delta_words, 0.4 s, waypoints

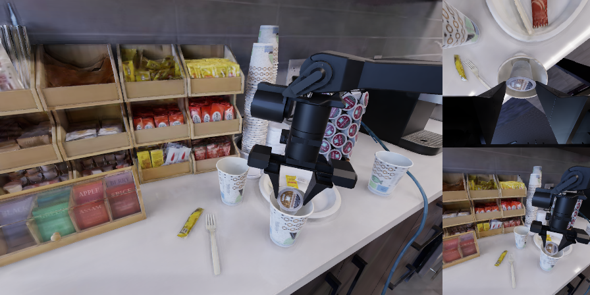R 145 289 336, -7 99 -8, 95 4 -31, 48. Camera 417, 1 47 88, 100 -2 0

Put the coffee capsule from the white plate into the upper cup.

R right 2 down 19 away 3 tipright 1 close 3
